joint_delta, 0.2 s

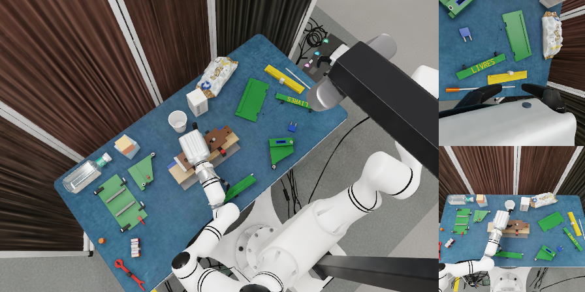R joints 27 -50 -21 -86 -76 93 17, 377 -464 278, 44 28 -86, 86 16 49, 28, tips -10 75 129, -8 126 135, -15 88 81, -33 87 76, -52 92 73. L joints -46 -118 -34 -78 -117 -63 -131, 494 -2 163, 40 -53 -75, 87 -5 50, 86, tips -8 48 139, -8 149 147, 6 89 89, 23 90 84, 42 97 82. Camera 139 207 1201, 26 -21 -94, -64 -77 0

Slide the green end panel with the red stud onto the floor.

R500500500500500500500504t500500500i500500500 L482529560608627500308509t500499500i500501500m500500500
